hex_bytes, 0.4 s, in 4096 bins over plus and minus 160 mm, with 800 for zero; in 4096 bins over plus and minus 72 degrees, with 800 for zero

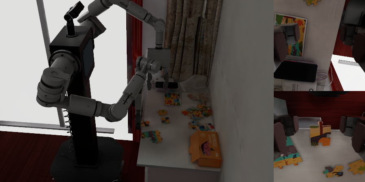R 14 1269 1497, -1 100 1, 14 -1 99, 101. L 141 1163 1737, 0 98 -20, -100 -1 -3, 102. Camera 1284, 0 56 83, 100 0 0

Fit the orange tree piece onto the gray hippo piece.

8128188558048017F600C800800800800800800021
